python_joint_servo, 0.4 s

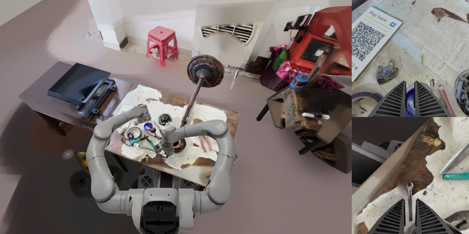R joints 13 -21 -118 -111 40 -51 41, 392 0 37, -2 5 -100, 89 45 0, 22. L joints -4 29 113 -68 -153 17 55, 684 193 47, 36 13 -93, 35 -94 1, 16. Camera -118 -42 1335, 55 -2 -84, 0 -100 2
right.servo_j([0.231, -0.369, -2.056, -1.943, 0.707, -0.886, 0.720])
right.gripper.move(0.022)
left.servo_j([-0.066, 0.506, 1.977, -1.191, -2.678, 0.302, 0.957])
left.gripper.move(0.016)

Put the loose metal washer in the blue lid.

right.servo_j([0.222, -0.369, -2.064, -1.935, 0.699, -0.877, 0.716])
left.servo_j([-0.084, 0.457, 2.050, -1.121, -2.725, 0.319, 0.903])
